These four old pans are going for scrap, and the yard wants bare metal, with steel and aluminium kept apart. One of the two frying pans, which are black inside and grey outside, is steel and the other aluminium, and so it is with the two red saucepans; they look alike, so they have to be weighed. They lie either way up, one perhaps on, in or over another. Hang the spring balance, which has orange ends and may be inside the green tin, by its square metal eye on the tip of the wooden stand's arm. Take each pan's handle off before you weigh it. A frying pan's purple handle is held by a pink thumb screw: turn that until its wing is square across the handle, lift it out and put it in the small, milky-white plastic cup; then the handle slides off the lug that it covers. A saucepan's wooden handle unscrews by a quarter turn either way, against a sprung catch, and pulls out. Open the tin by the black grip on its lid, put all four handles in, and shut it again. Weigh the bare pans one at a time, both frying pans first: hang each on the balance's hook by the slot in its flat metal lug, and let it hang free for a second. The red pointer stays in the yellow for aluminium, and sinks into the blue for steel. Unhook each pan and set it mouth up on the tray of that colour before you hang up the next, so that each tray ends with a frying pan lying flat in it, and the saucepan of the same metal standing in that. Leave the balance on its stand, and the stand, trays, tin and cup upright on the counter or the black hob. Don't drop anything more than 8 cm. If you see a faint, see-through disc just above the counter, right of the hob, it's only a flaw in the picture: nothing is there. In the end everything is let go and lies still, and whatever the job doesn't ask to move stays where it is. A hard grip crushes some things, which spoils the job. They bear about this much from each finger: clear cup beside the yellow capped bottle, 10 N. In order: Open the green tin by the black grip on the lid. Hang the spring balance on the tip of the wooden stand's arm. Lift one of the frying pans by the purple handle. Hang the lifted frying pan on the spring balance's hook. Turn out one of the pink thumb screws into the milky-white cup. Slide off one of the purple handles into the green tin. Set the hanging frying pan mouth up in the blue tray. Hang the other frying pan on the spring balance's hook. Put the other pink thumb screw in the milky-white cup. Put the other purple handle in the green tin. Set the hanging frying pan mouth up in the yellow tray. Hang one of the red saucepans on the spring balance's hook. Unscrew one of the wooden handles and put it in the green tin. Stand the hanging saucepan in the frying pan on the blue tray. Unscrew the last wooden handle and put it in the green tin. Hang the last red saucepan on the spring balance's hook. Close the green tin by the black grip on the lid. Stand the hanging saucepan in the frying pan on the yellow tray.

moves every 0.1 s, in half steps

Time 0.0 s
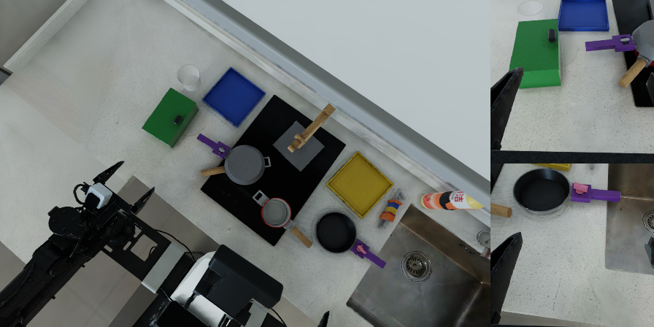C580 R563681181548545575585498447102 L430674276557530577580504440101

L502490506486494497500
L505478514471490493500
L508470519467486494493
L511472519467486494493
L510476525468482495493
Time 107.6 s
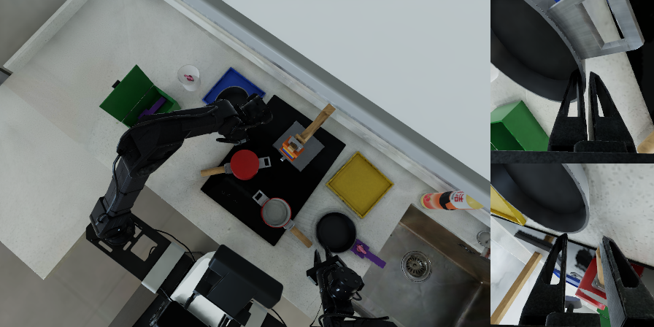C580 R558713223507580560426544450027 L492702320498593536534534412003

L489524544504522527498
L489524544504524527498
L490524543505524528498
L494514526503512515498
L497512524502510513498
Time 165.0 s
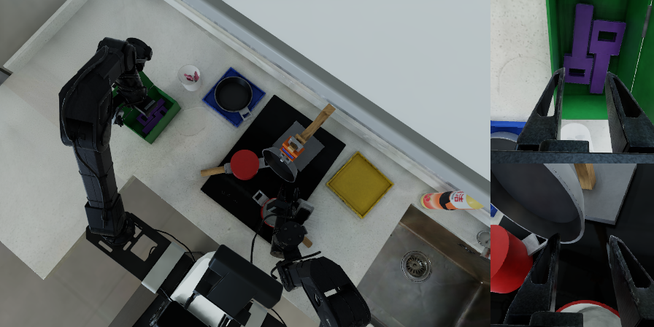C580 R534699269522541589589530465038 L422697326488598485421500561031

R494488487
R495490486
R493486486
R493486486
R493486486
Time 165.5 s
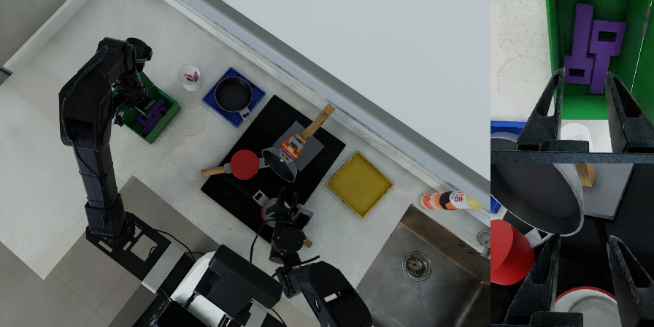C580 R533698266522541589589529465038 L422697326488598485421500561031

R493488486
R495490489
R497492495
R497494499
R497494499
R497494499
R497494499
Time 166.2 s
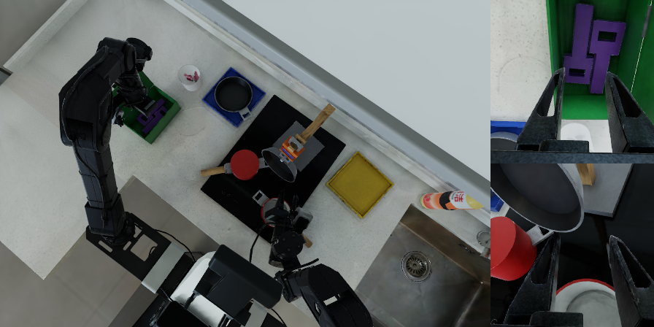C580 R532697264522541589589530465038 L422697326488598485421500561031

R498496501
hold
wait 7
R498492504495496486500
R497482509491494472500
R496474515490492468500
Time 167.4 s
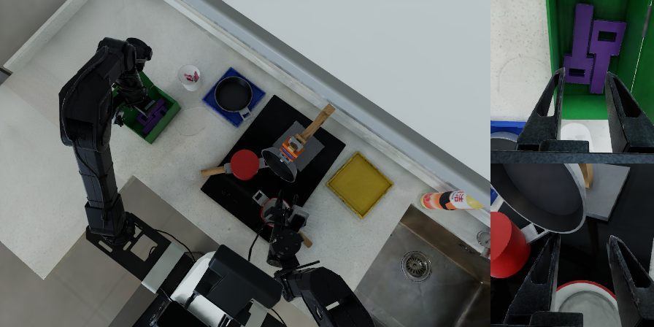C580 R532695265524542588593516466038 L422697326488598485421500561031

R496474515489492469500
R496476515489492469500
R494474516490490471500
R496476515490492471500
R496476515489492469500
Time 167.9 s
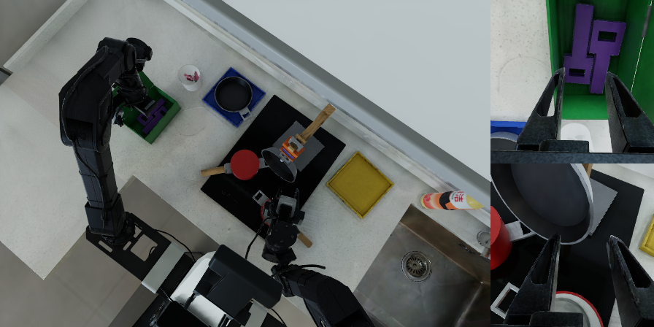C580 R531690268530543585595485474038 L422697326488598485421500561031

R493478514487490470500
R495476513487490470500
R496474515487492470500
R496476515487492470500
R496476515487490470500
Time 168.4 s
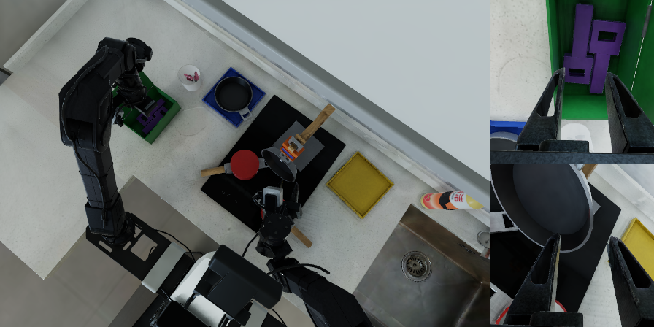C580 R531685271536545582588456485038 L422697326488598485421500561031

R496476515485490471500
R495476513485492471500
R495476513487492470500
R495486511493494483500
R497496507
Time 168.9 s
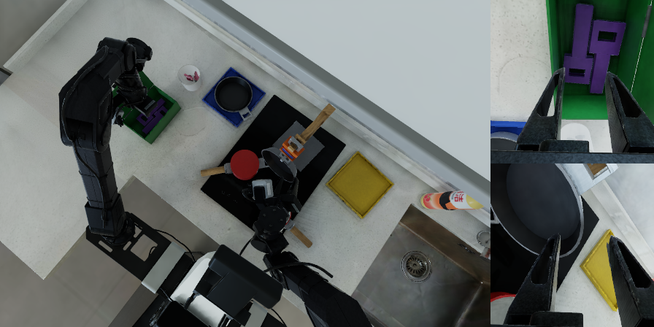C580 R530680273540544580578437496038 L422697326488598485421500561031

hold
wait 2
R506510513498498501495
R510516522498498501495
R516518523
R513516520497500499483
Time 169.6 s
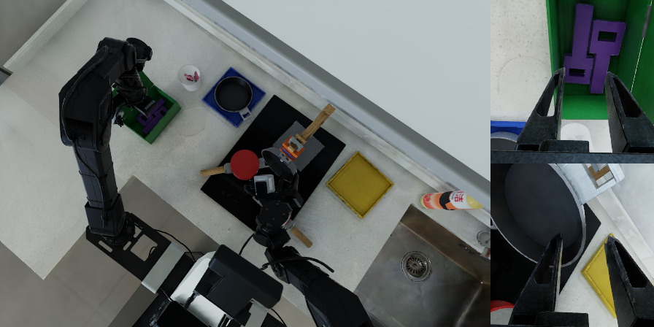C580 R531682277539545580578438497031 L422697326488598485421500561031

R511512517497500499483
R510510515499502498491
R509510513
R509512513
R510510510
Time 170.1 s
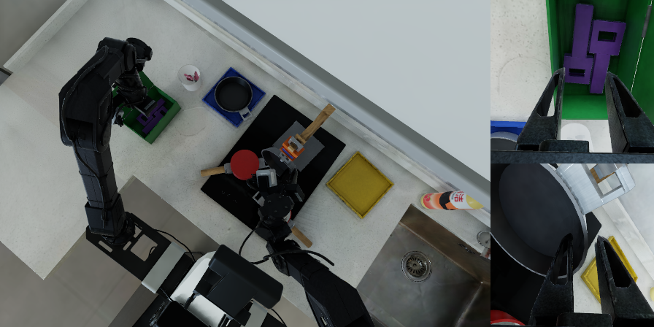C580 R533684280540546580578437497018 L422697326488598485421500562031

R508508509
R506506508
R504504507500500500481
R504502502500500500481
R504502502500500500494
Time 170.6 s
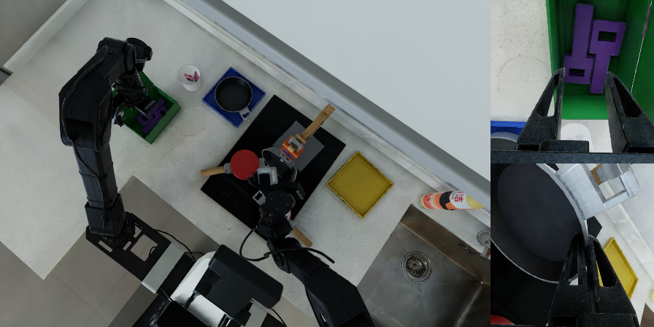C580 R533684281540546580578437497003 L422697326488598485421500562031

R504502502
R503502501
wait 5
R498492497
R494482494
R490476492
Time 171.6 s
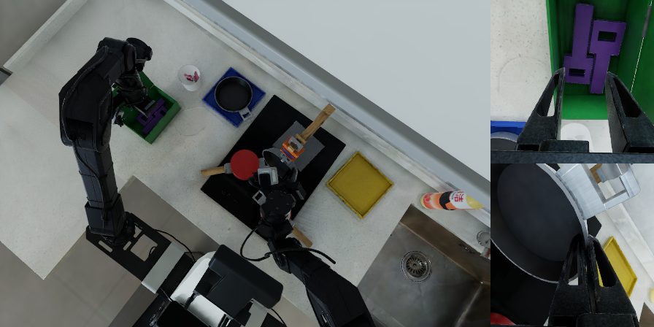C580 R533684281540546579577437498003 L422697326488598485421500562031

R487468495
R489474498
R494484499
R498488501
R498488501
R498488501
R498488501
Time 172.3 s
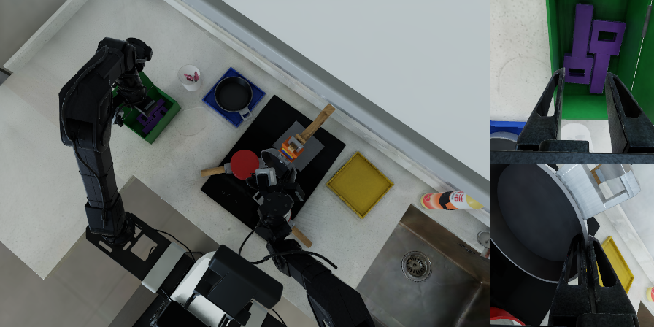C580 R532682280540547579577436499003 L422697326488598485421500562031

R498492501
R497494499
R498496501
hold
hold
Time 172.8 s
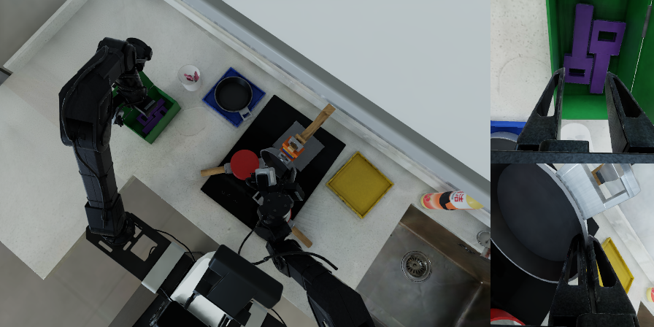C580 R532681280539546580577437498003 L422697326488598485421500562031

hold
hold
R498494497
R493488493
R489484488
R485484486
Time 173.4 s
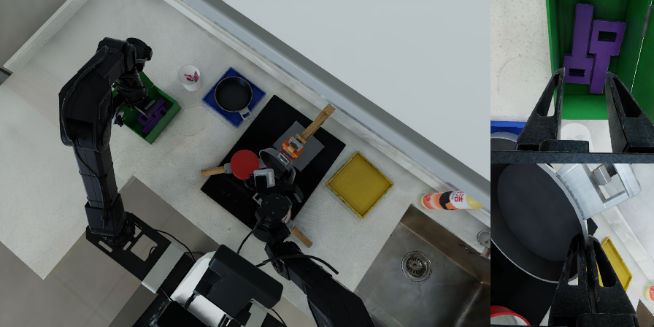C580 R531679279540546580578437497003 L422697326488598485421500562031

R484482484
R482482481
R482480481
R482476481
R488488489
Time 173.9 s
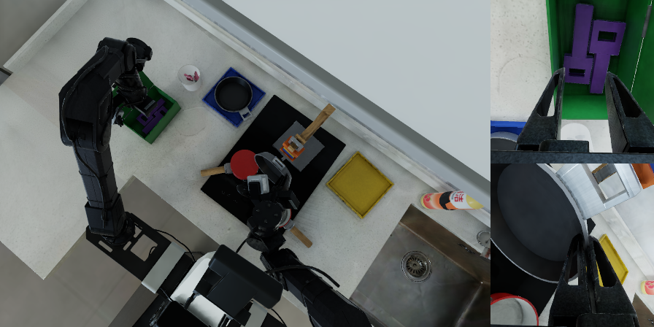C580 R527673275540546580578437497003 L422697326488598485421500562031

R495496496
hold
hold
R500506476497500507497
R501508451496502515497
R518512442490508521497
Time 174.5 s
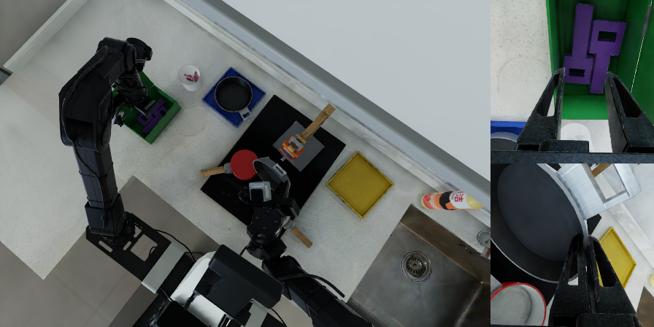C580 R527673269538550578583444496003 L422697326488598485421500562031

R537516444487512528497
R551518454487514528497
R560522460487516528497
R560526464487518528497
R562528467487518528497
